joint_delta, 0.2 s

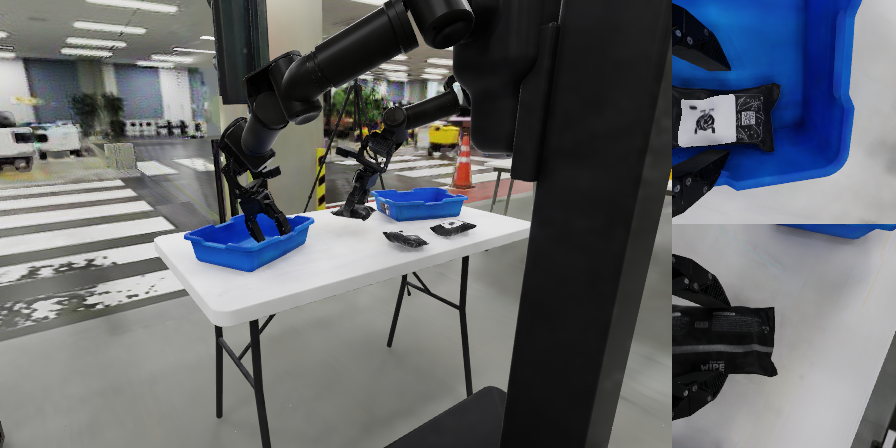R joints -71 -15 96 -65 -107 40 -35, 529 -2 63, 34 15 -93, 45 -89 2, 68. L joints -59 38 -81 -47 22 23 -65, 484 307 26, -10 -35 -93, -89 -38 24, 88. Camera -535 808 403, 79 -55 -27, -57 -82 0

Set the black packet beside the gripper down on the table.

R500500500500500500500459 L525534508415497522600501
